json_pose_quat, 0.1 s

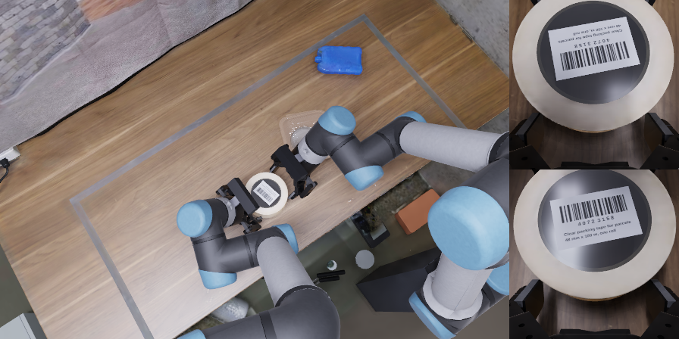R 466 -2 31, 0 50 -87, 100 0 0, 79. L 465 109 29, 0 -49 -87, -100 0 0, 79. Camera 238 248 1252, 24 -16 -96, -57 -82 0
{"right": {"position": [0.466, -0.002, 0.031], "rotation": [0.182, -0.683, -0.684, -0.181], "gripper": 0.079}, "left": {"position": [0.465, 0.109, 0.029], "rotation": [0.182, 0.685, -0.683, 0.179], "gripper": 0.079}}

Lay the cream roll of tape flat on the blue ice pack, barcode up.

{"right": {"position": [0.466, 0.001, 0.029], "rotation": [0.184, -0.683, -0.683, -0.180]}, "left": {"position": [0.466, 0.106, 0.029], "rotation": [0.180, 0.684, -0.683, 0.180]}}
